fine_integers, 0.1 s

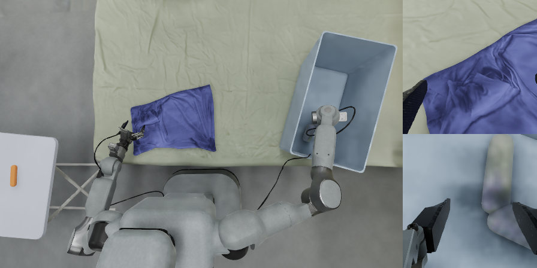R 423 -705 555, 2 -26 -96, -100 -7 0, 66. L 421 326 608, 79 -22 -58, -26 -97 1, 100. Camera 296 -189 1820, 4 11 -99, 0 -99 -11
42304,-70488,55547,21484,-20126,2889,6570,42052,32638,60761,26596,-3451,13789,10040

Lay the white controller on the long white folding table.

41221,-70837,55645,21366,-19959,2708,7046,42052,32638,60761,26596,-3451,13789,10040
